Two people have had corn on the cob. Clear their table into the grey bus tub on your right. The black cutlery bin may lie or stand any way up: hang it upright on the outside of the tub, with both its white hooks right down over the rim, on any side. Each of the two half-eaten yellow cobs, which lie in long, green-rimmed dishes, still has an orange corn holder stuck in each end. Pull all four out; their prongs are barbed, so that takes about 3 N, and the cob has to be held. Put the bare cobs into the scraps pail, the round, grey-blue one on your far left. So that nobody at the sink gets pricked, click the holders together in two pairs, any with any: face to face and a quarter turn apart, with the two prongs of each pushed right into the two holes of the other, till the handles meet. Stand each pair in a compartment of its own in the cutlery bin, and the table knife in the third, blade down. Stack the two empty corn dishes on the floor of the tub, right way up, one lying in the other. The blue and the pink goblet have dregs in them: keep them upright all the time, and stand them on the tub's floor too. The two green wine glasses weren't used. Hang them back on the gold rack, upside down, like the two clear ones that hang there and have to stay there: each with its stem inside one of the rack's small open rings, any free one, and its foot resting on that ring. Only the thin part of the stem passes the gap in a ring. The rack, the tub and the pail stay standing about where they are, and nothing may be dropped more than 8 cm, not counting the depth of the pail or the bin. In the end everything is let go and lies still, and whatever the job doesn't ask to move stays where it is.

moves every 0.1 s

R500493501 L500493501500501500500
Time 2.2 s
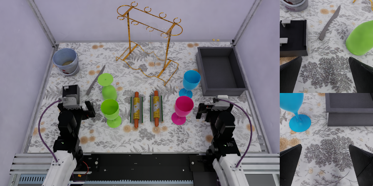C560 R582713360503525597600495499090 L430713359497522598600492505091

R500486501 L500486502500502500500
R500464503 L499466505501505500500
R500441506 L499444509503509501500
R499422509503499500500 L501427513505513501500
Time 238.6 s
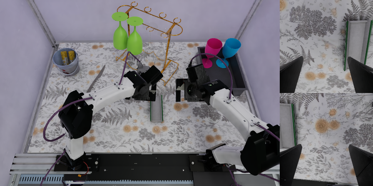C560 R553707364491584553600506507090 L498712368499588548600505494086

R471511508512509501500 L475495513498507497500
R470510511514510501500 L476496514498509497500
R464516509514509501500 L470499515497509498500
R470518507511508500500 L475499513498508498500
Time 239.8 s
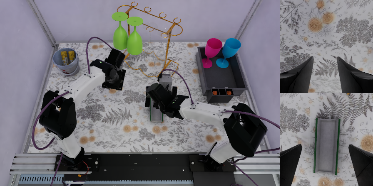C560 R520717368490566575599509506090 L466711380502591540598505483044

R491516506508507500500 L479503522499510498495
R499513506507507500500 L481504524499511497500
R501515505506506500500 L476506530498511497500
R502518502504505498500 L482506528499509497500
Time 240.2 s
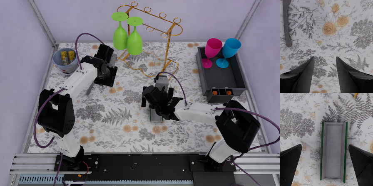C560 R517719369490562578599511504090 L456711385504592539598505479041

R505516500503505498500 L481508529498509498500
R505511500503504498500 L483510529497511498500
R506509499503504498500 L479509534497511498500
R507510498502504498500 L482510527497509498500
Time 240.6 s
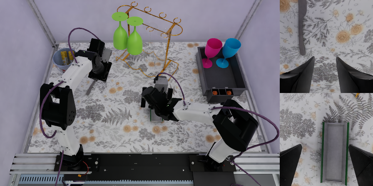C560 R516720370490561579599511504090 L448712393505593537596506474041

R507510498502504497500 L480512526496509498500
R506509498501504497500 L482513527496510498500
R504506500501503498500 L480513532496510498500
R503503501 L483514526497508498500
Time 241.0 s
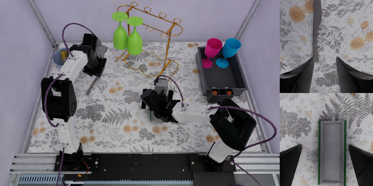C560 R518722369494560580600509501090 L440714401505594535595507469041

R502500501 L487519519496508498500
L494520515497508497500
L497520516497507496500
L496520516498506496500
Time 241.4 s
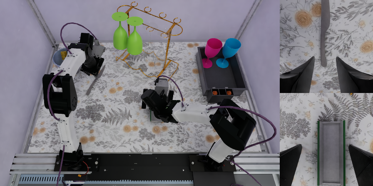C560 R518722369495560580600509500090 L436718404506595532593506465041

L496517515499505496500
L498514513499504496500
L501512512500504496500
L503513512500503496500
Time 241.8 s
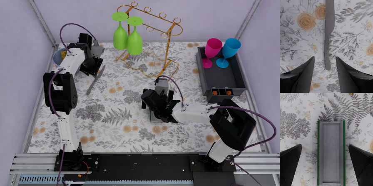C560 R518722369495560580600509500090 L434721406506595530593506463041

L504516509500503496500
L504517510500502496500
L503517510501502496500
L503516509501502496500
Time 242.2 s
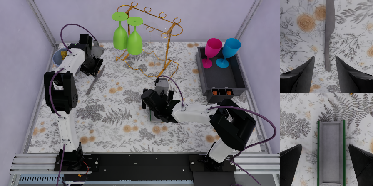C560 R518722369495560580600509500090 L434722407506595531593506463041

L503515508500502496500
L503515506500502496500
L503515505499502496500
L503515505499502496500
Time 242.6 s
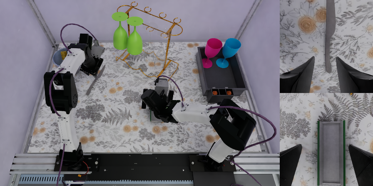C560 R518722369495560580600509500090 L434722407506595531592507462041

L503515505499502496500
L503514504499502496500
L502509503499501497500
L502503501
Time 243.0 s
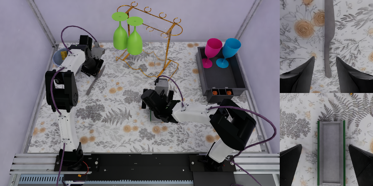C560 R518722369495560580600509500090 L434726408509595530592503461041

hold
hold
hold
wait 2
R500502500 L500501500500500501492
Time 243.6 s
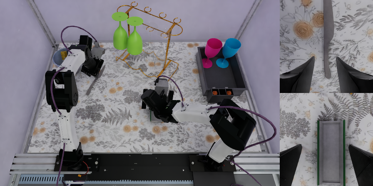C560 R518723369495560580600509500090 L434726408510595530592502461040

R500505500499500499500 L500503501499500501492
R502513499497499497500 L500509501498500501494
R504520499496499495500 L500514502497499501500
R504520498496499495500 L499513502497499501500
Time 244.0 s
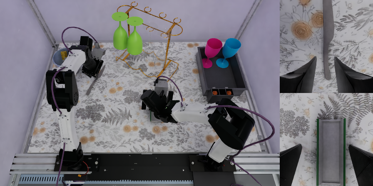C560 R518725369495562579600507501090 L434729408510596528592501461034

R505520499497499494500 L500511503
R505517499497500495500 L500506504499499501500
R505516500497500495500 L500503505
R505516500497500495500 L500504505499499501500
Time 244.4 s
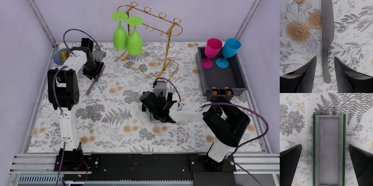C560 R519729368497564577600503501090 L434732407510596525592500461034

R505513500498500496500 L500503505
R505511501499500496500 L500503505
R505511501499500496500 L500503504499499501500
R505510501499500497500 L500501504
